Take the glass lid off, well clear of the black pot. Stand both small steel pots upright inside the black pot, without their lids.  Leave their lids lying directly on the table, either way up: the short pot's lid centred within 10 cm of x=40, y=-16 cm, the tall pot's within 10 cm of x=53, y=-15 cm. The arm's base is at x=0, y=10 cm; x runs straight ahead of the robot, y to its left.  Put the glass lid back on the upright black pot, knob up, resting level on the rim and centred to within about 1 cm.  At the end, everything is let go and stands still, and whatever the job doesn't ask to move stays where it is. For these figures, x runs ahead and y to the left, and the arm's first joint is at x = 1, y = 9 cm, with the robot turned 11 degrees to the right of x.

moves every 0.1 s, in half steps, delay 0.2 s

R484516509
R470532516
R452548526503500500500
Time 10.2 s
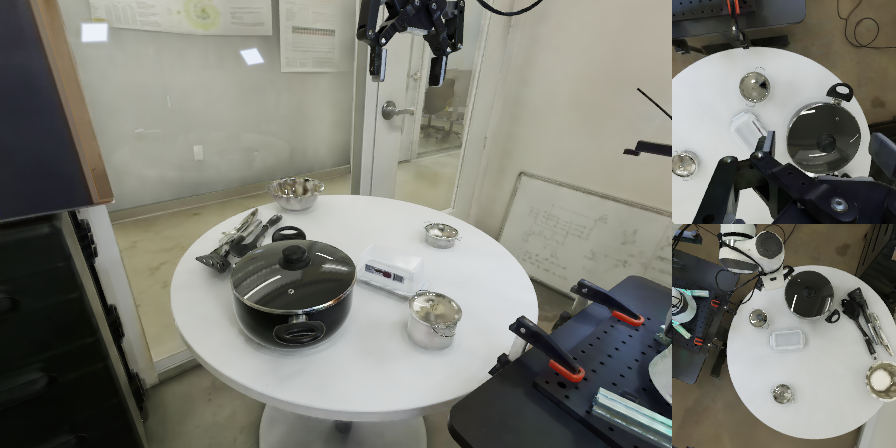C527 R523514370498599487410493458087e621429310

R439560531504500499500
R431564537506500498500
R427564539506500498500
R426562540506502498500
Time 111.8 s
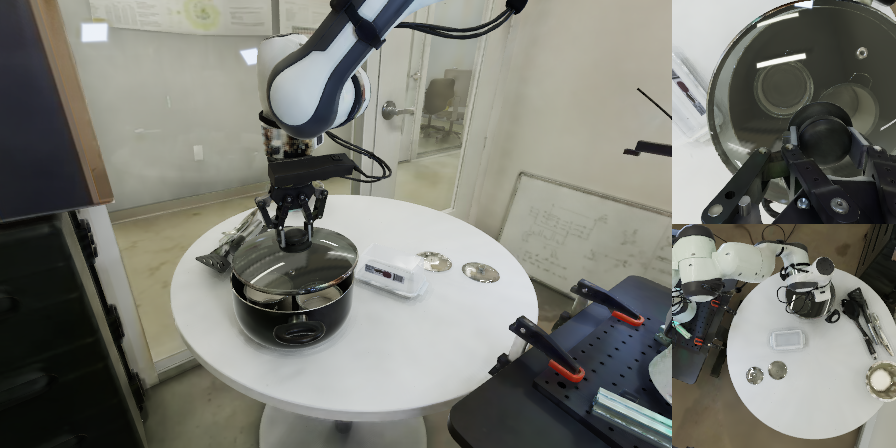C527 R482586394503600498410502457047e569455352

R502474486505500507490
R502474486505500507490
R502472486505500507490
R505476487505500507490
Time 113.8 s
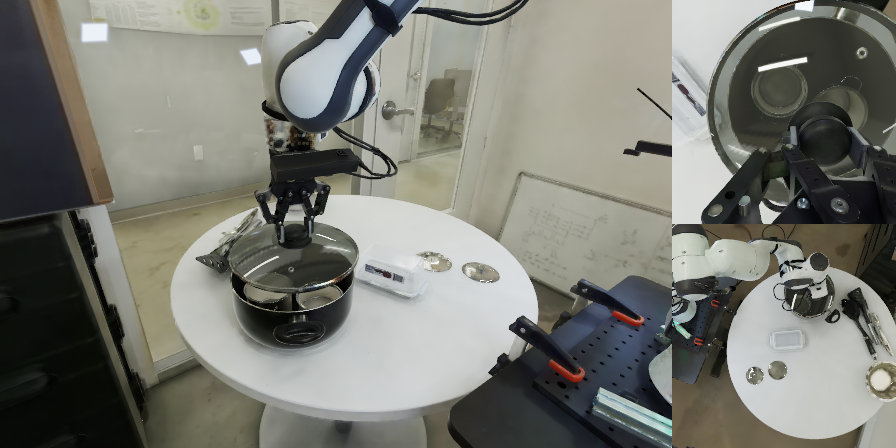C527 R482582392499600500410500457047e572451350

hold
hold
hold
hold
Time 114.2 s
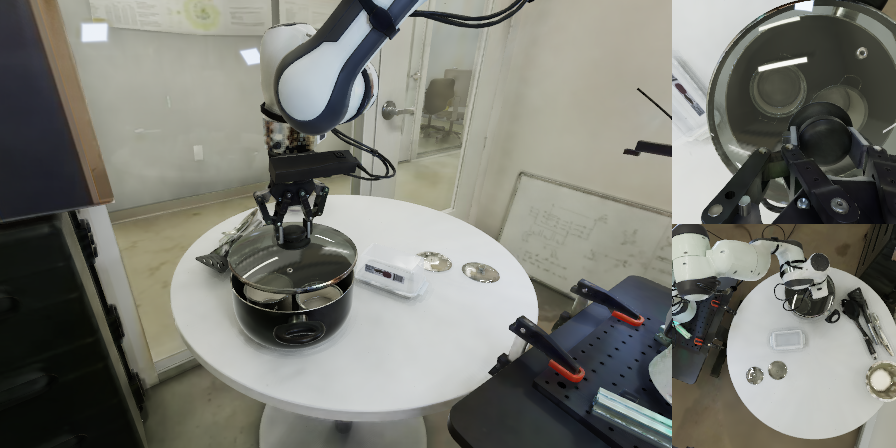C527 R481582392499600500410500457047e571452350

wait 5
R503512500
R503526500
R503536500
R501542502
R496534505
R493528507
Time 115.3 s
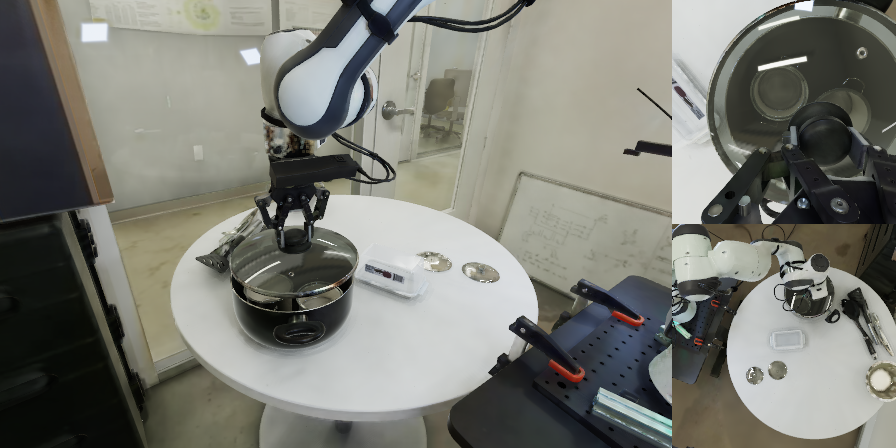C527 R482586391501600499410500457047e570453351

R491524509
R491522509
R491522509
R491524509
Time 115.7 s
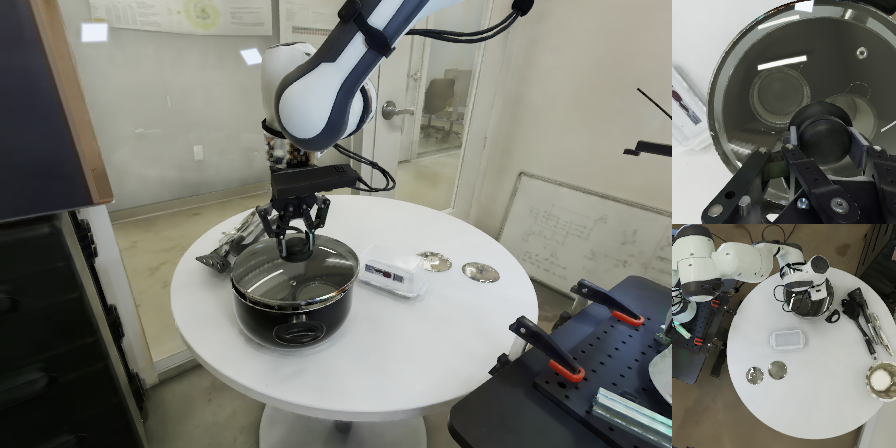C527 R483589391501600499410501457047e569455352

R491522509
R491520509
R493514507
R493510507
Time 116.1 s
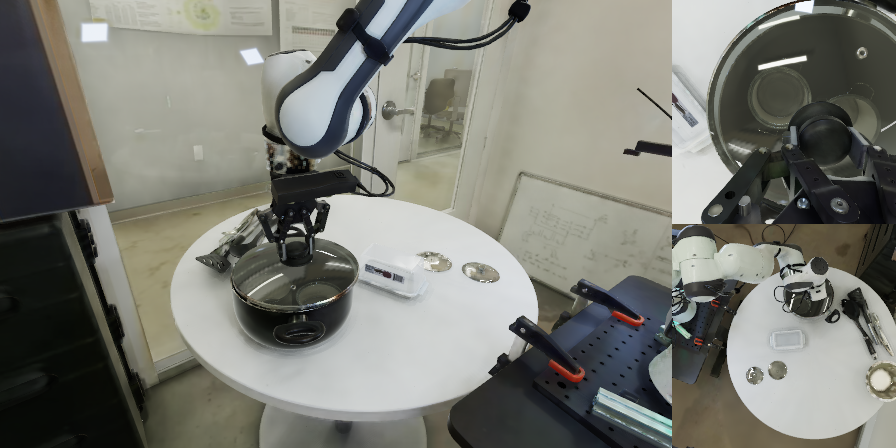C527 R483591391501600498410501457047e568456353

R493508507
R493506507
R493506507
R495506506
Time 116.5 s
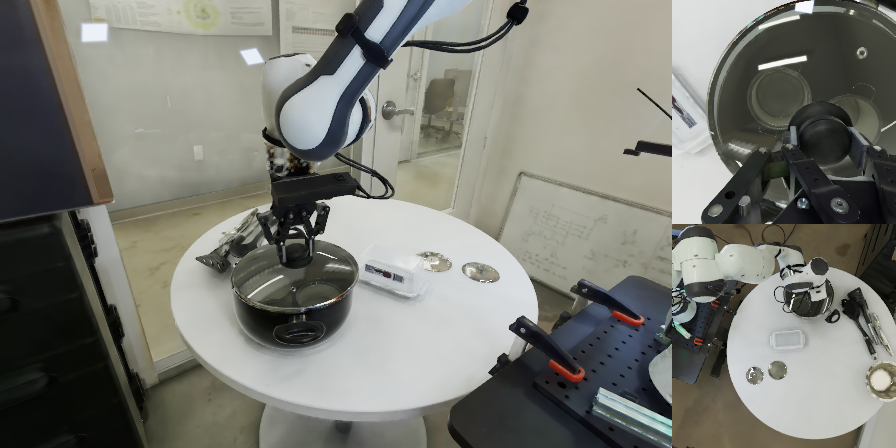C527 R482592391501600499410500457047e568456353

R497504502
hold
hold
hold
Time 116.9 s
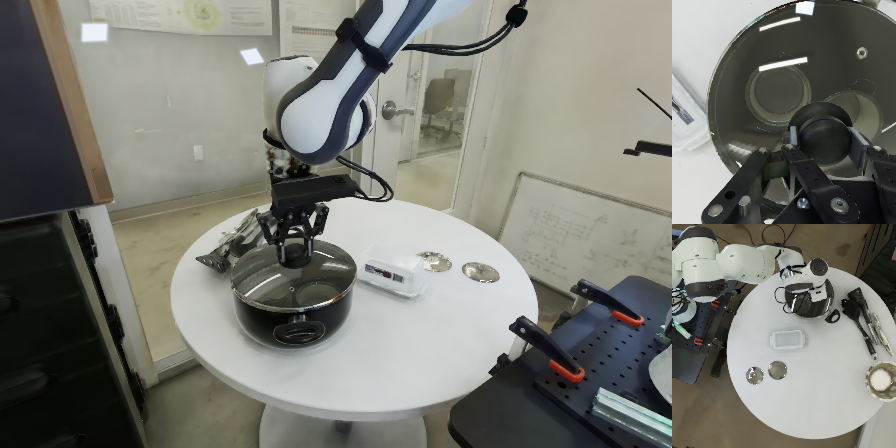C527 R482593392500600500410500457047e567457353

hold
hold
hold
R502502499
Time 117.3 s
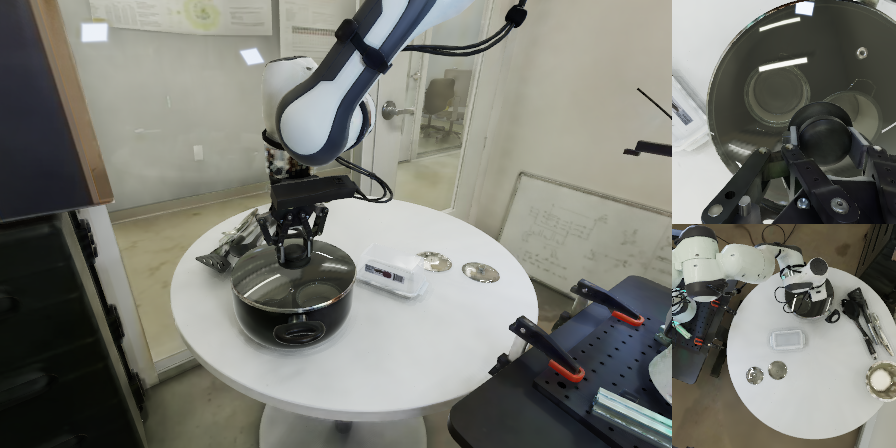C527 R481593392500600500410500457047e567457353

R502504499
R502504499
R502504499
R502504499
R502504499
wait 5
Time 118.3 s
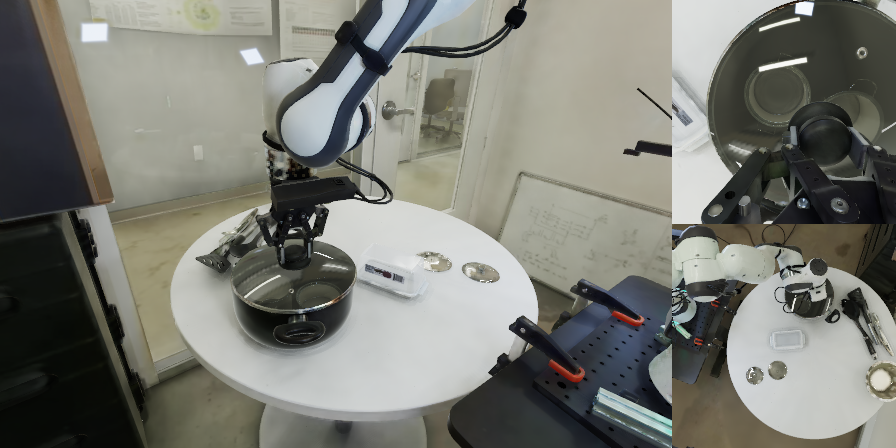C527 R482593392500600500410500457047e567457353

R502500499500500500540
R502500499500500500540
R502498499500500500540
R503500498499500498532
R505480497499500498522
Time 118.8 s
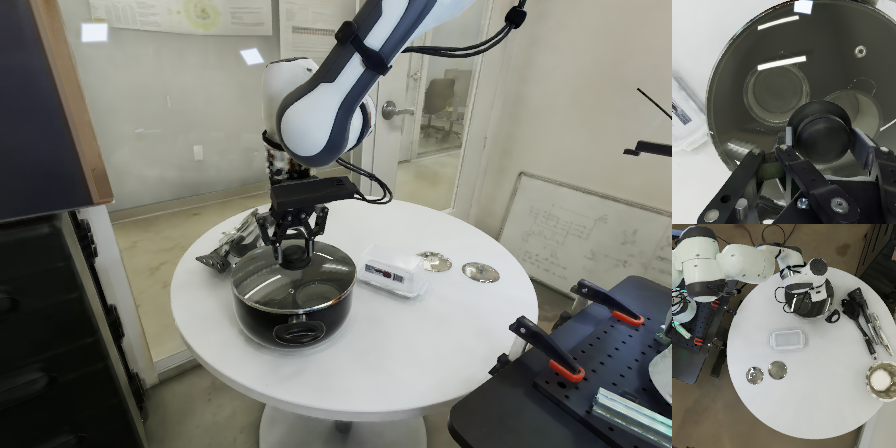C527 R481593392499600500410499457065e567457353

R505460497499500498513
R507430495
R510410493
R515400490497500495500
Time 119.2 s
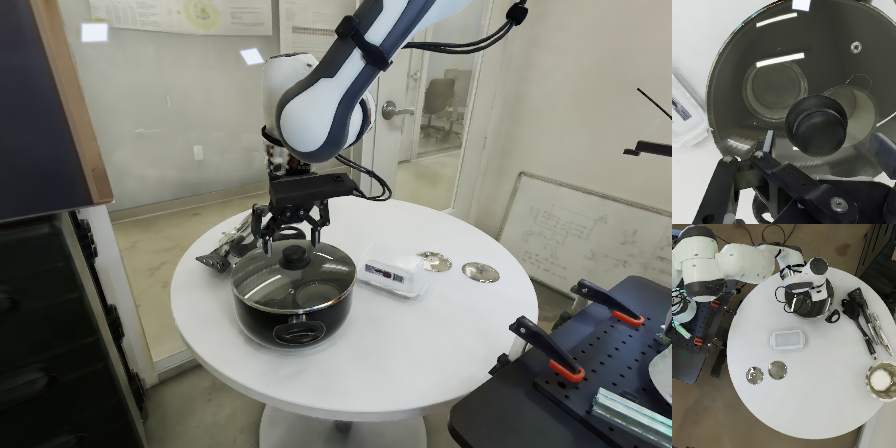C527 R480589393498600502410499457087e569455352

R517400486495500493500
R516412481494500495500
R515422480492500496500
R515452480492500496500
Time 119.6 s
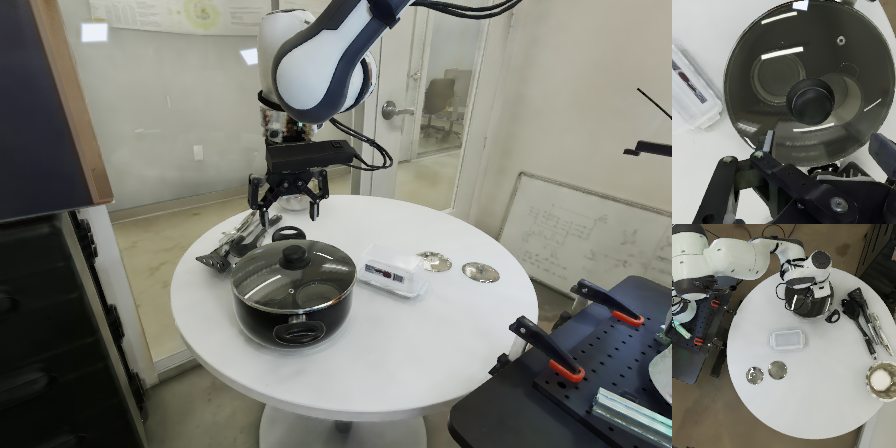C527 R480576395498600503410500457087e573450349

R515476480492500496500
R513496481492500496500
R513506481490500497500
R513506481490500497500
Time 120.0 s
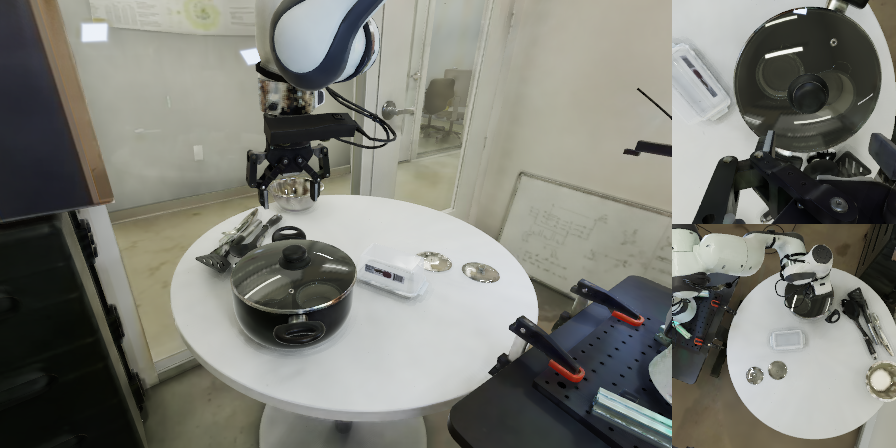C527 R480568394499600504410500457087e576446347

R512506482490500497500
R510504486493498497500
R507502493
R505500497
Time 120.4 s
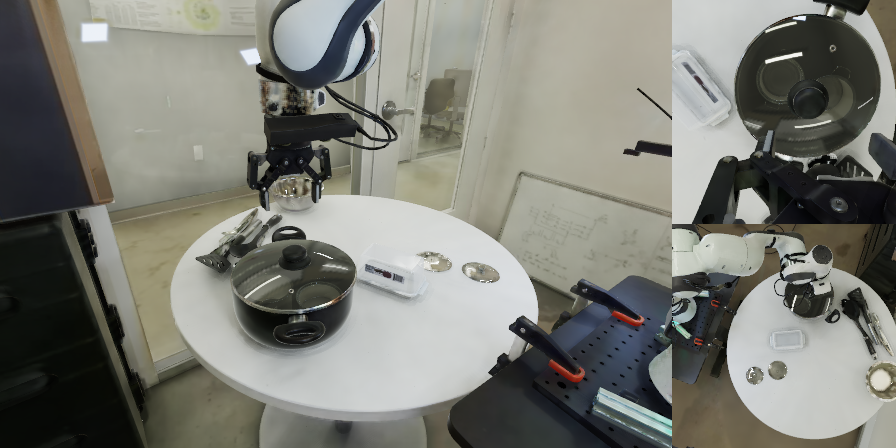C527 R481568393500600502409500458087e576446347

hold
hold
hold
hold
